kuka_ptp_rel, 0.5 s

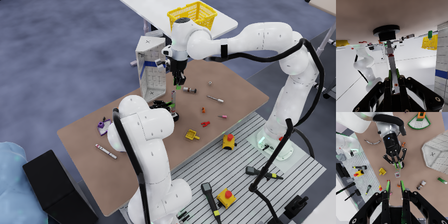R joints 30 4 10 -97 9 101 -30, 421 -3 273, -9 15 -98, 94 -31 -14, 37. L joints -12 14 -4 -135 -96 99 -28, 431 27 130, -9 -99 -6, 100 -9 1, 18. Camera -274 578 1171, 50 -38 -78, -60 -80 0

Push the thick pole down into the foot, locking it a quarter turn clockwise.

R: PTP_REL {A1 2.81, A2 3.90, A3 1.89, A4 5.06, A5 -9.30, A6 -2.23, A7 -3.76}
R: GRIP(38.2)
L: GRIP(0.0)
